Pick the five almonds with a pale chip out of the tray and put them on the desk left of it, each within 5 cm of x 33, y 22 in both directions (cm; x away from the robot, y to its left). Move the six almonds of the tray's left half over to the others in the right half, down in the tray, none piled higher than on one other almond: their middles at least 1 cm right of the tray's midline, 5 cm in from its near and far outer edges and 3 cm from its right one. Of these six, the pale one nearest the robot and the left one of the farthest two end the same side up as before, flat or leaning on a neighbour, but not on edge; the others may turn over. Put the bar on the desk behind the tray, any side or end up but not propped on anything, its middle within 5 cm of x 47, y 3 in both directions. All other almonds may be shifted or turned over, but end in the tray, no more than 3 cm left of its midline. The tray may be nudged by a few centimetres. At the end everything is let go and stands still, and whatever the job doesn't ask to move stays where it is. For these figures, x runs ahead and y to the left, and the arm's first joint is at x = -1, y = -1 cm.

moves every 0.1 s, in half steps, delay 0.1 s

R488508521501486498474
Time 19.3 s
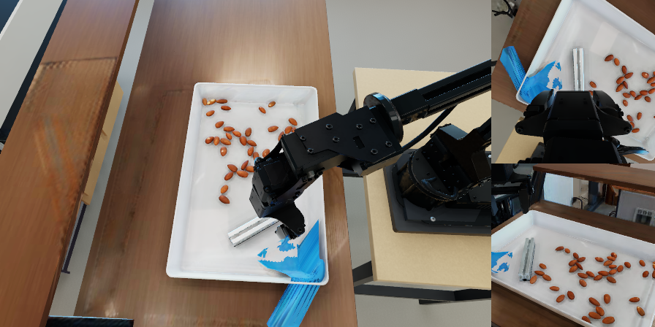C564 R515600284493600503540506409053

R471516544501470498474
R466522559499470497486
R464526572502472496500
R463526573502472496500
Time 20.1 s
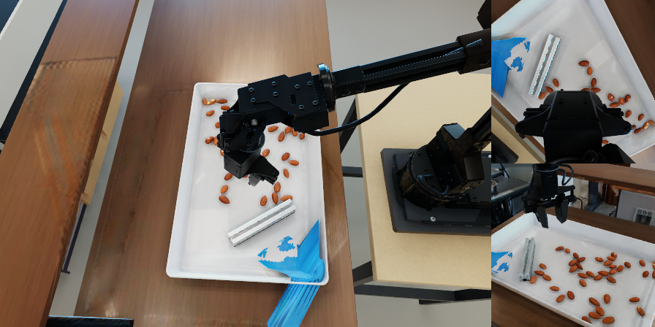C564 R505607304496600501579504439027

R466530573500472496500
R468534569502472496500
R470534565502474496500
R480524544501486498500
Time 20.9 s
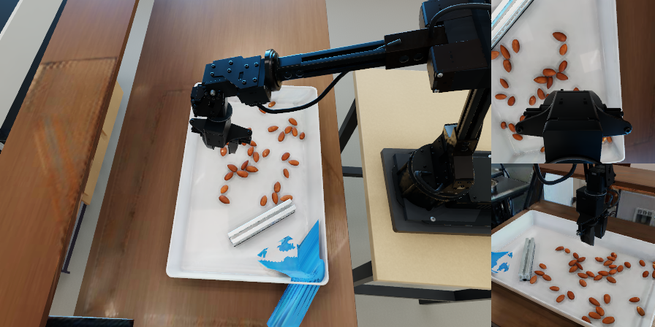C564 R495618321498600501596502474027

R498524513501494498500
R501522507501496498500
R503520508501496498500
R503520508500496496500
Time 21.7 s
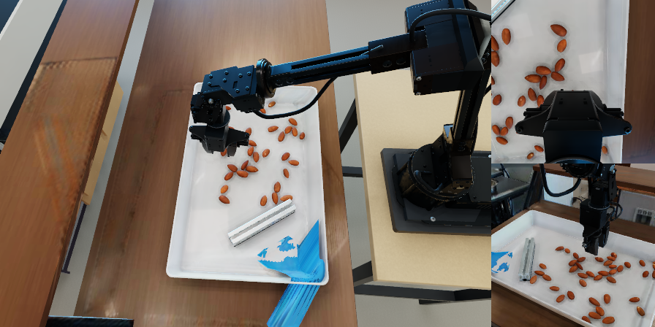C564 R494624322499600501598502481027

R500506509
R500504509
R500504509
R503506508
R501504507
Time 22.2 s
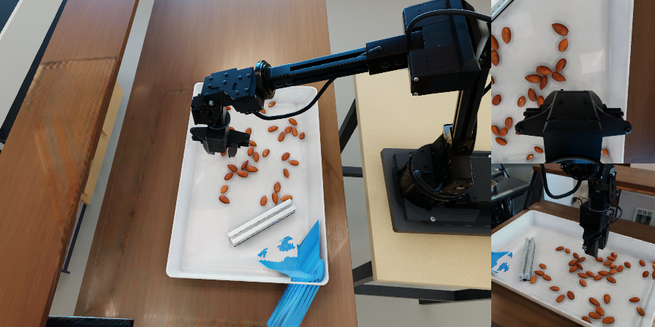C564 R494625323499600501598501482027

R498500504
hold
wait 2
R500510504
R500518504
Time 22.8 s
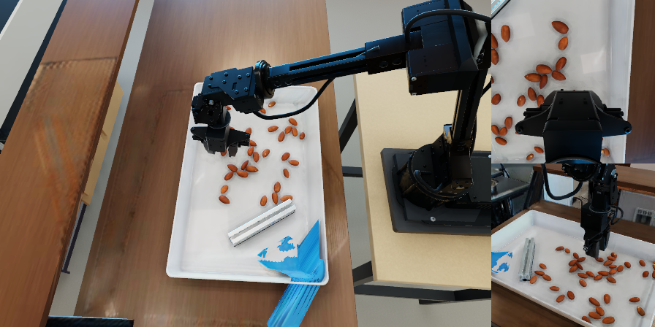C564 R494626323500600501598500482027

R498518504
R501514503
R502514501
R500516500
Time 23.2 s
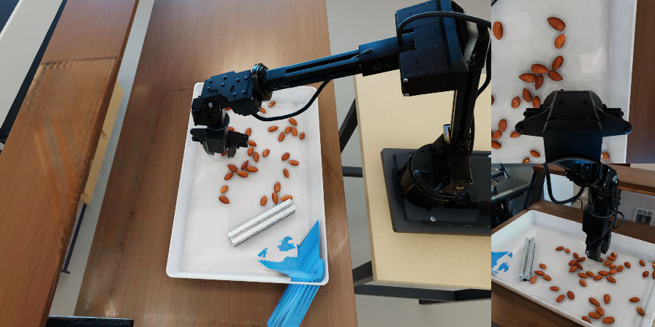C564 R493629324499600501598501481027

R503518499
R502516501
R503508499
hold
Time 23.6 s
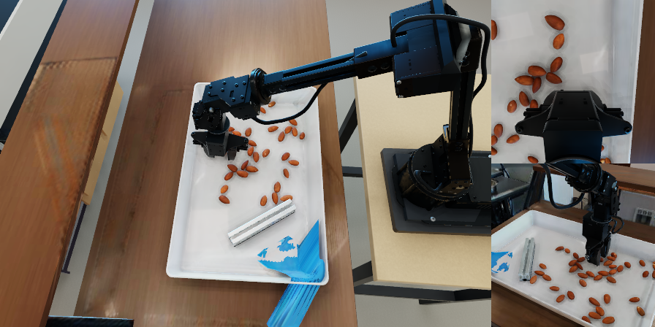C564 R493631324499600501598501481027

hold
hold
hold
R500502500500500500479
R500500500500500500479
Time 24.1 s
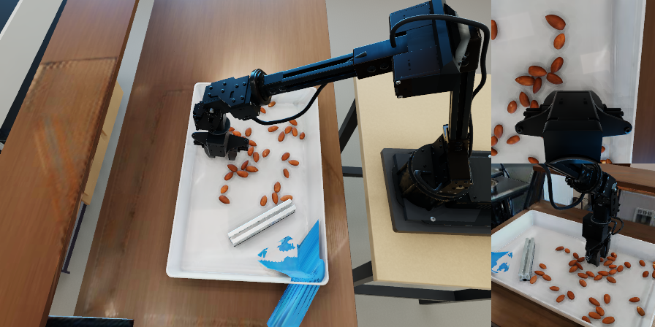C564 R494632324500600501598500481021

R500500500500500500490
R500500500500500500495
R500500500500500500495
R500500500500500500495
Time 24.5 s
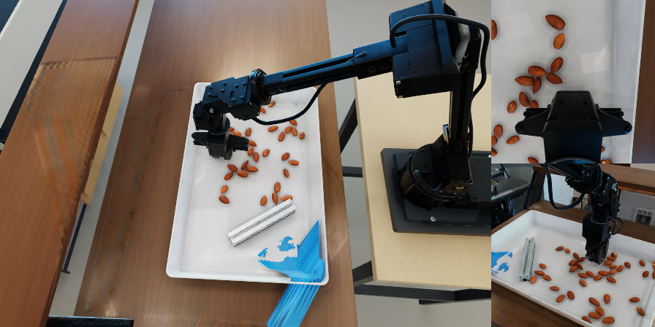C564 R494632324500600501598501481011

R496480503501500503490
R493460501502500505490
R493452501
R497452501
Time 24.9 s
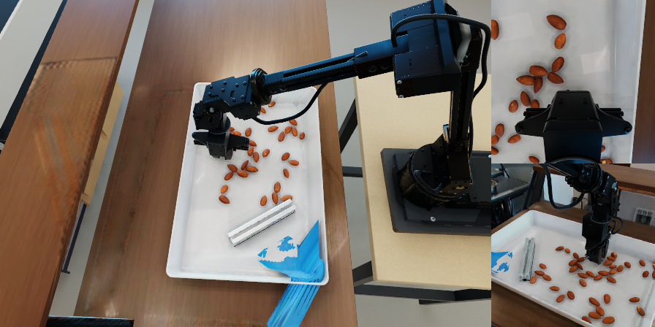C564 R494630324500600501598500481011

R495466502
R493482501
R497490501
R497492501
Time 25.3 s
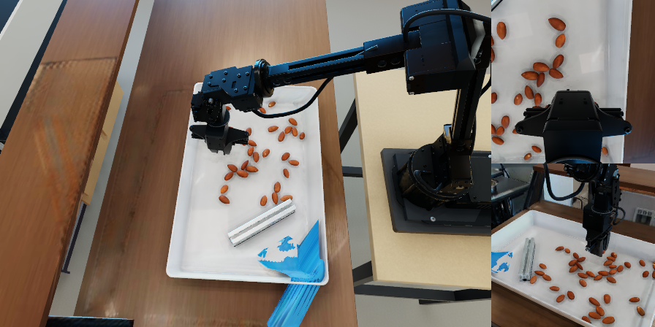C564 R493626324499600501598501481011

R497492501
R497492501
R498496499
hold
hold
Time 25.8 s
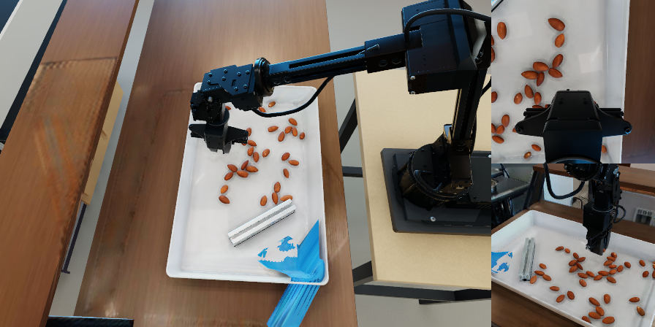C564 R493625324498600501598502481011

hold
R498482481
R498464463
R496466445499498502490
R494474428
R495486420498494499490
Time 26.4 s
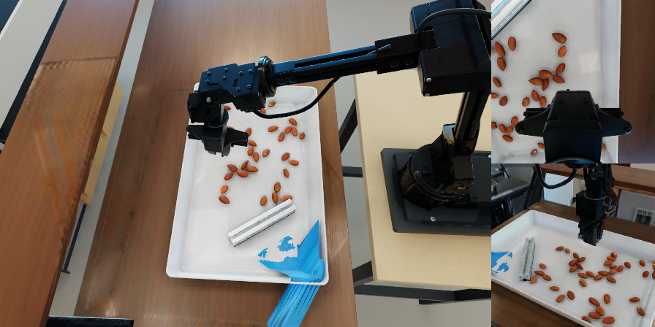C564 R493620318498600501598502480011

R494488417500494500490
R496498418498494499490
R498508419499492497490
R498510419499494497490
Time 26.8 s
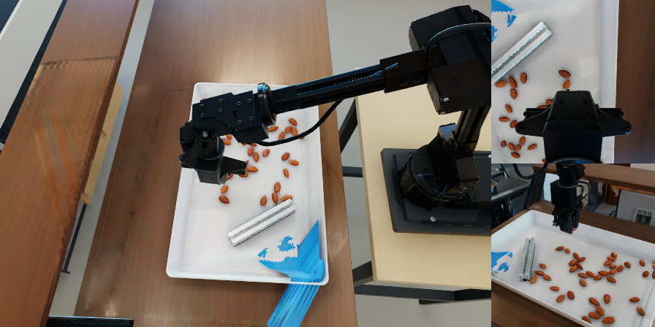C564 R492617304498600501598502482011

R499508417
R499508417
R501508418500494496490
R501508418499494497490
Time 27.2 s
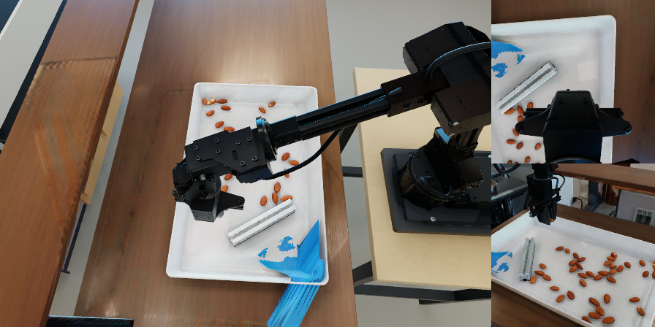C564 R491616289497600500599503483011

R501510418
R501510418501494498490
R501512418502494496490
R501514418502494496490
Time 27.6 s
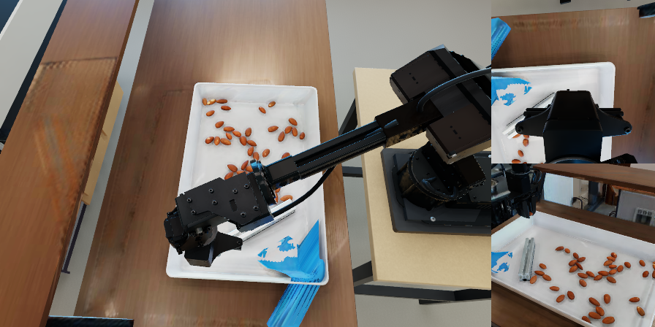C564 R490616275497600500599503484011

R503516419501494498490
R502536434
R502548452
R504544470
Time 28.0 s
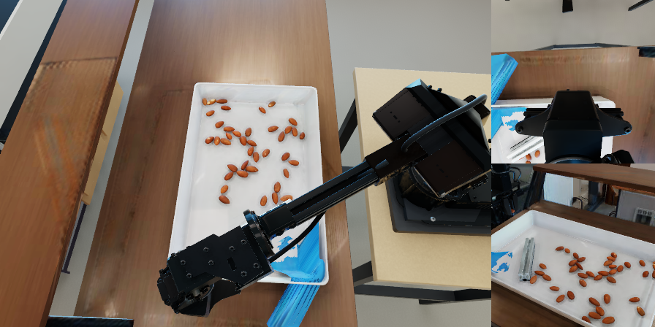C564 R490619262498600500599502487011

R505540485
R504536493
R504534496
R510536498502498496490
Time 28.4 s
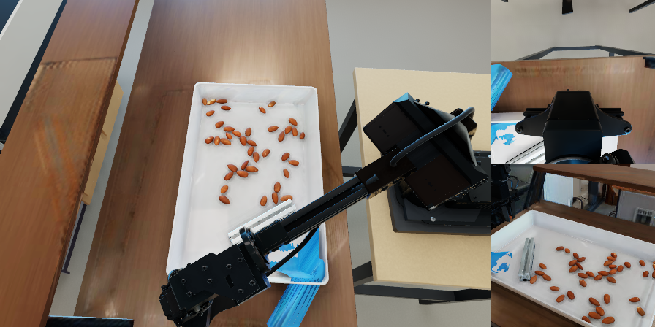C564 R490624259498600500599502487011

R507530499
R505528498
R506528496
R505528498
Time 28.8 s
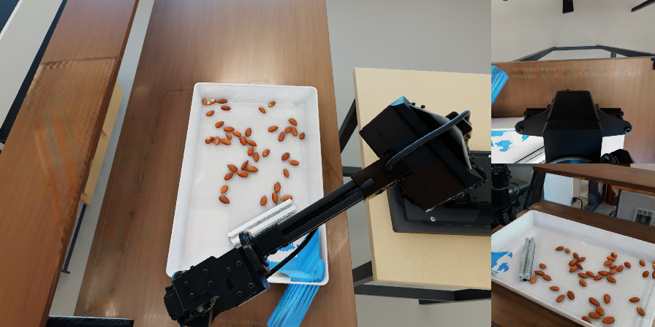C564 R490628259498600500599502487011

R505528498
R505522498
R505516498
R505510498
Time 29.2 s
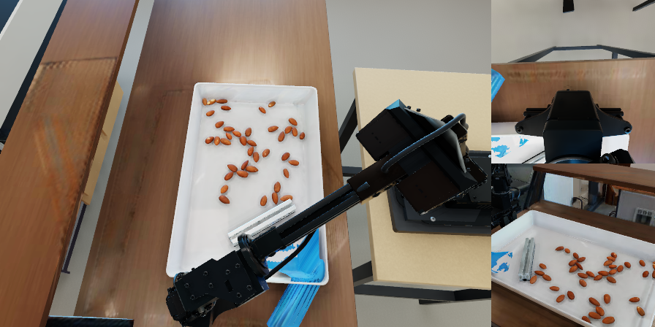C564 R490630259498600500599502487011

R505512498
R505512498
R505510498
R505510498
R502506496
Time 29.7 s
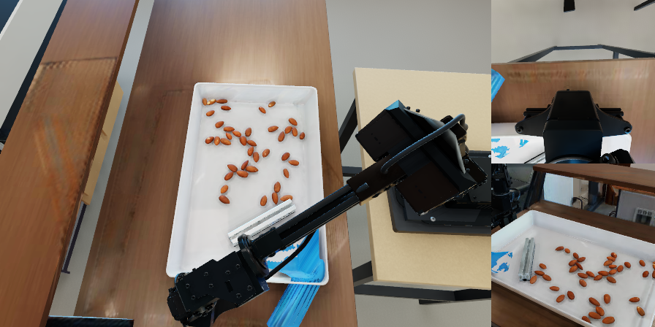C564 R490631259499600500599501487011

R502502496
hold
hold
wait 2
R500500500500500500520
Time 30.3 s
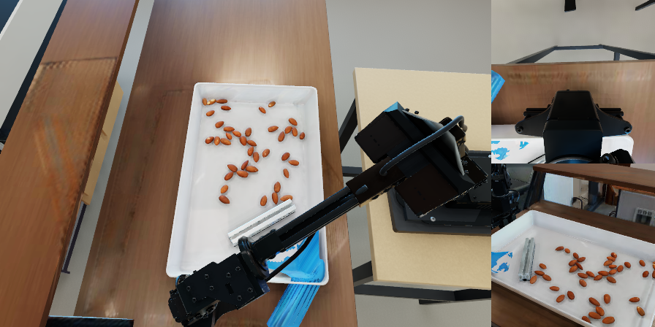C564 R491632259499600501599501488011

R499500502500500500520
R500500500500500500514
hold
hold
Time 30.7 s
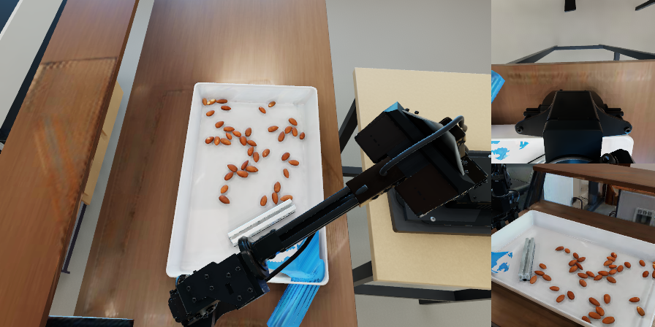C564 R491632259499600501599501488030

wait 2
R498466499
R496434498498500504500
R495424511497504505500
R496422522498508504500
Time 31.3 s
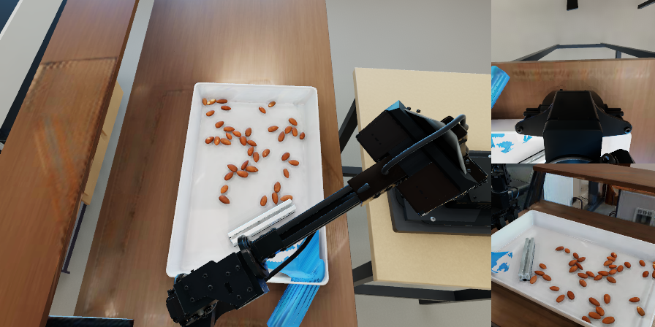C564 R491628259501600501599500488030

R503446544498508504500
R510470561498506504500
R514484579499508502500
R512490580499510502500
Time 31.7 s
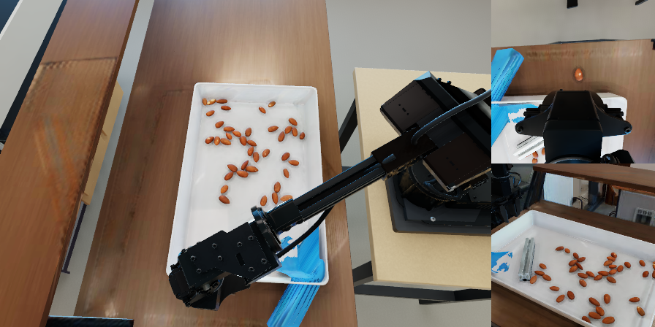C564 R494619266500600501599500485030

R513490578499510502500
R514492579499510502500
R514492579499510502500
R514490580498510504500
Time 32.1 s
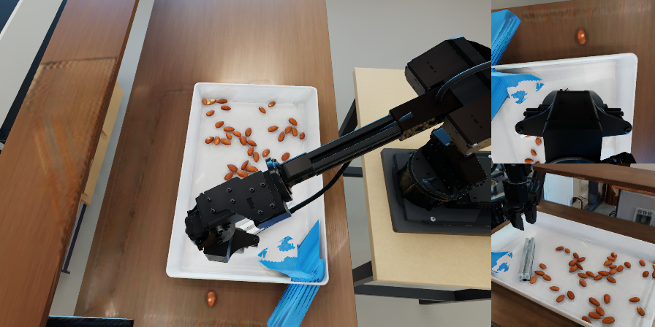C564 R497619280501600501598500480030

R514492579498510504500
R514492579499510502500
R515492577499510502500
R516492580499510502500
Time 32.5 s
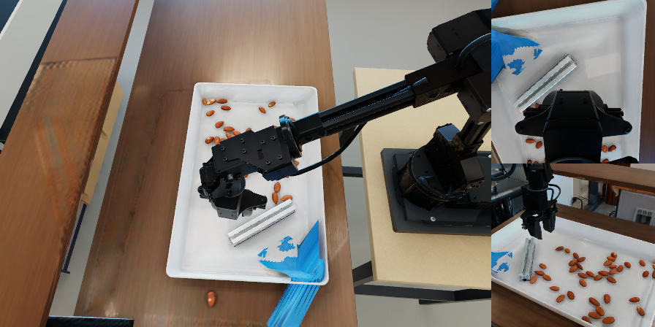C564 R500619295501600501597500476030

R517492578499510502500
R516492580498512504500
R517494578498512504500
R518494580499512502500
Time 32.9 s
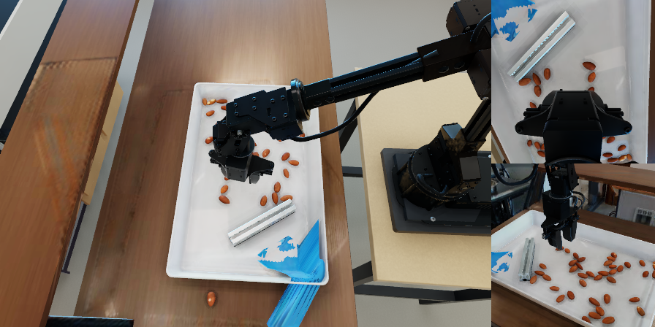C564 R504619309500600501596500472030

R519496579499512502500
R519496579499512502500
R522504578500512500500
R522508578498512499500
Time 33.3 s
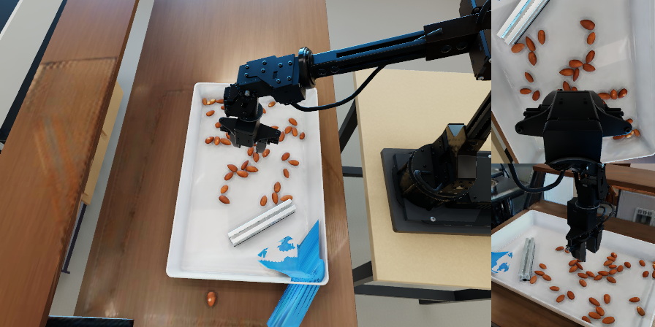C564 R507619323501600502594500467030

R519506579500510500500
R516504580499512502500
R514506574498512504500
R515512563499510502500
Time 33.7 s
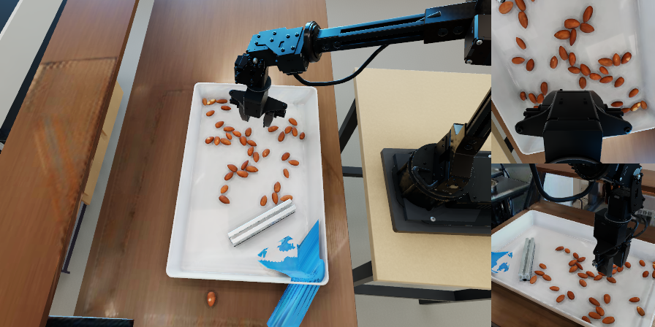C564 R511619337500600502593500463030

R511512550499510502500
R509514536499508502500
R509516527
R508516520
